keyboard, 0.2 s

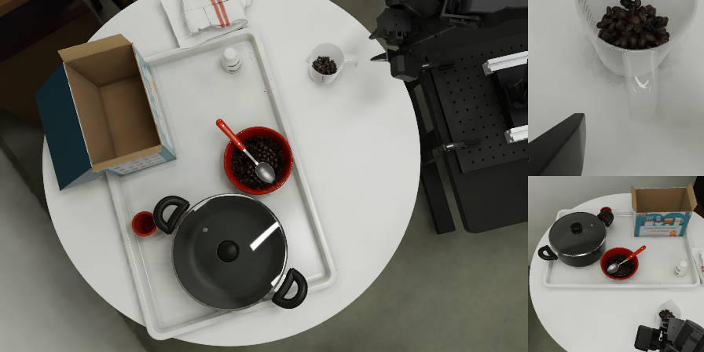R 238 994 435, -58 81 -2, -3 0 100, 47. Camera 1138, -1 99 15, 100 1 0

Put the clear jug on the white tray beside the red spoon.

> a3 f7 w1 z2
